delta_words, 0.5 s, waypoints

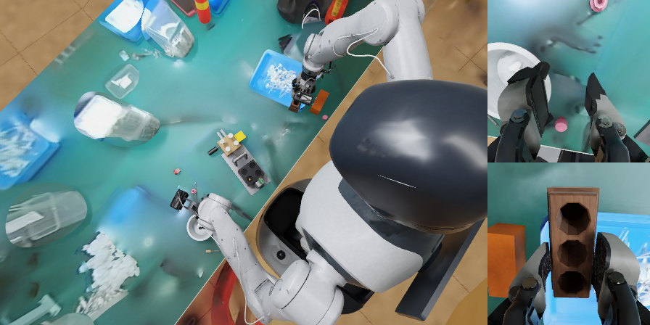R 248 1076 514, -12 94 -32, -93 0 37, 38. L -157 1069 48, -31 94 12, 41 2 91, 30. Camera 1179, 1 98 20, 100 -1 0

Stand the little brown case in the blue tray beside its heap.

R right 30 down 30 away 84 cw 5 close 14 L right 32 up 17 away 121 tipnear 5 cw 33 tipright 3 open 1
